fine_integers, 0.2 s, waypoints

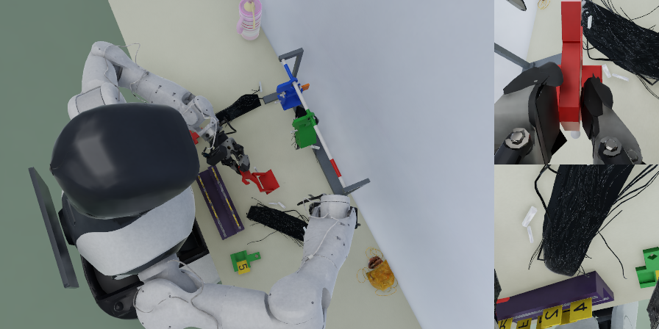R 440 -214 163, -4 3 -100, -46 -89 -1, 99. L 300 31 217, 29 -93 -24, -80 -10 -59, 11. Camera 193 -221 1330, 11 23 -97, 92 -40 1
43983,-21427,16327,-30291,7344,786,9949,29966,3137,21656,12760,-18112,16556,1062

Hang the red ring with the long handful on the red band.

42447,-21683,13465,-30111,8735,766,9972,29963,3126,21662,12765,-18119,16543,0
